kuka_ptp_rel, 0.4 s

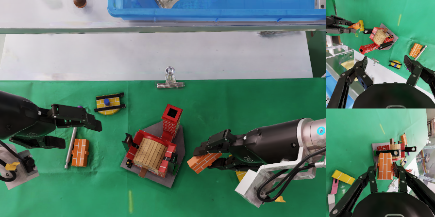R joints 104 -46 -79 66 -62 -71 -52, 400 -76 149, 1 64 -77, 40 71 59, 44. L joints -127 44 89 -57 58 88 65, 420 170 233, 4 -54 -84, -24 81 -54, 92. Camera 249 10 891, 33 1 -94, 2 -100 0

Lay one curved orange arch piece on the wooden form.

R: PTP_REL {A1 0.08, A2 -4.78, A3 7.33, A4 -8.33, A5 2.45, A6 -9.19, A7 -38.68}
R: GRIP(30.7)
L: PTP_REL {A1 15.17, A2 -6.18, A3 -6.28, A4 9.27, A5 -18.17, A6 2.21, A7 9.89}
L: GRIP(92.1)
